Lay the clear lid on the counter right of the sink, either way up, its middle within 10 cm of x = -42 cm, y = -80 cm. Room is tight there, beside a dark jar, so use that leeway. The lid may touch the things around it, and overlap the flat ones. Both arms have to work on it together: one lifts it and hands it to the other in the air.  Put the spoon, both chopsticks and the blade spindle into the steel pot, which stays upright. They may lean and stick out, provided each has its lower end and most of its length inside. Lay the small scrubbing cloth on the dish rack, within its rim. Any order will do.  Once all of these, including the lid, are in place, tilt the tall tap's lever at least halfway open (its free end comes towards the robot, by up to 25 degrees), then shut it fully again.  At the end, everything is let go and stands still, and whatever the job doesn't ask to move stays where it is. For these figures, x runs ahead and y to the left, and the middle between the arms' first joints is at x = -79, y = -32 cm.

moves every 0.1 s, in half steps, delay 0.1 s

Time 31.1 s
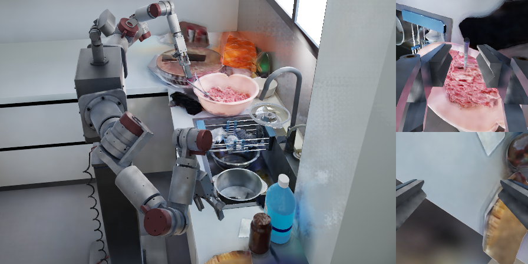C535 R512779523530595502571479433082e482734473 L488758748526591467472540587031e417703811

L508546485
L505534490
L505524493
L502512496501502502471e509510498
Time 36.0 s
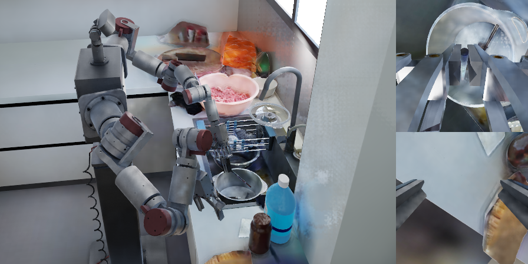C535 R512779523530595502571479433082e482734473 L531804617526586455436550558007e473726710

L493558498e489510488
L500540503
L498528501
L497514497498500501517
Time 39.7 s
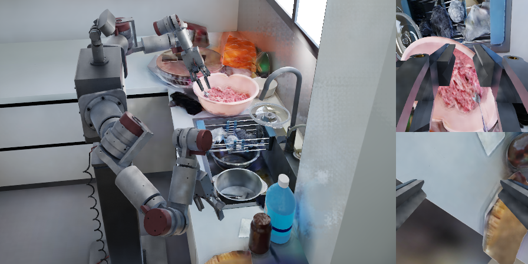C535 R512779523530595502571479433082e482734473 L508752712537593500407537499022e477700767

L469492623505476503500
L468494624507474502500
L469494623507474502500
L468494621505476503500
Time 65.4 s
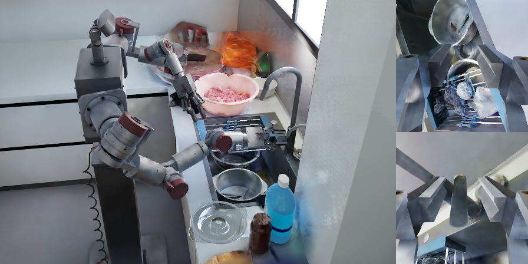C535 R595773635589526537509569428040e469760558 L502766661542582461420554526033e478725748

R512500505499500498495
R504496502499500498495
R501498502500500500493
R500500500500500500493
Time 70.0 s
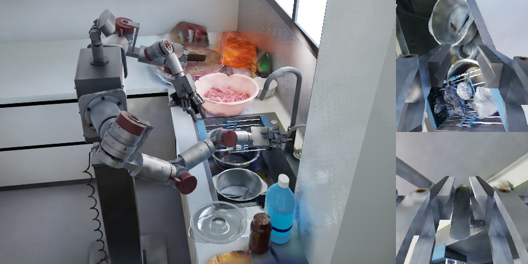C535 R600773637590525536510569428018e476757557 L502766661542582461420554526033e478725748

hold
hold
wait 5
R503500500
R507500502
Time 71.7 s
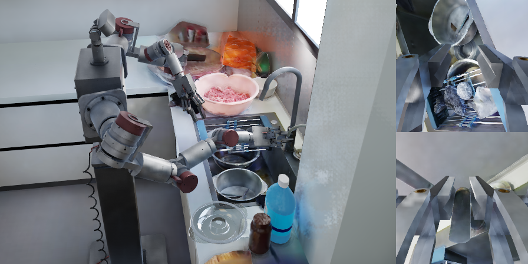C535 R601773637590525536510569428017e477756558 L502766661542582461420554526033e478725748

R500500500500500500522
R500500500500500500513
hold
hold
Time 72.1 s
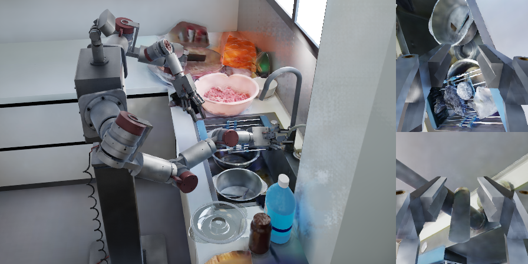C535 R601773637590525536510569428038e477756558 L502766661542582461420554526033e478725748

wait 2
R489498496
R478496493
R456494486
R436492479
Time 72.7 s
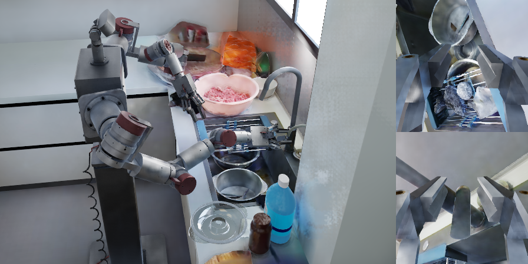C535 R598772636590525536510569428038e474758556 L502766661542582461420554526033e478725748

R429496477
R431498476e458534465
R449500481e475524469
R468502485
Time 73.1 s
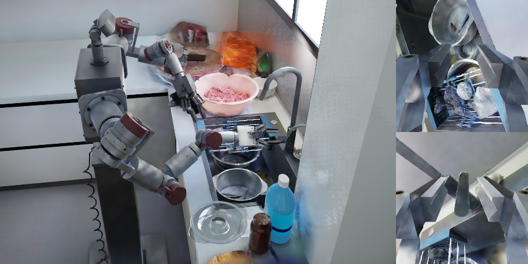C535 R584769631590525536510569429038e466765551 L502766661542582461420554526033e478725748

R483500493
R496502498
hold
hold
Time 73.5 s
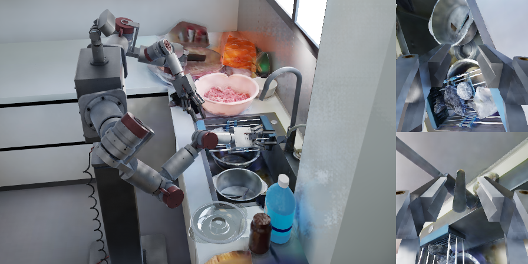C535 R582769630590525536509569429038e464767549 L502766661542582461420554526033e478725748

hold
hold
hold
hold
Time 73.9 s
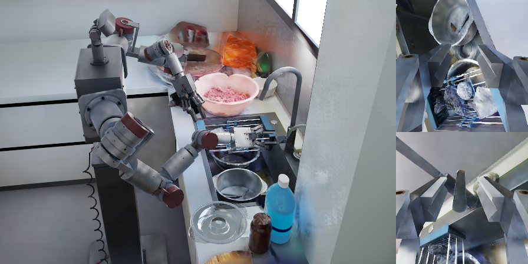C535 R582769630590525536509569429038e464767549 L502766661542582461420554526033e478725748

hold
hold
hold
hold
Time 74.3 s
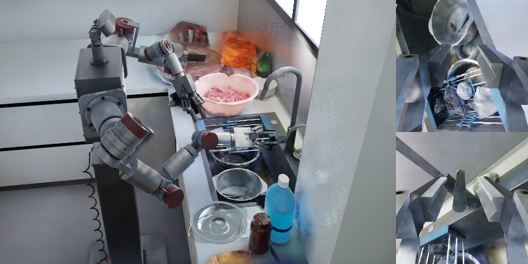C535 R582769630590525536509569429038e464767549 L502766661542582461420554526033e478725748

hold
hold
hold
hold
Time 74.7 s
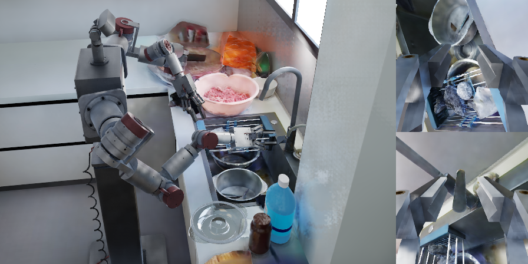C535 R582769630590525536509569429038e464767549 L502766661542582461420554526033e478725748

done
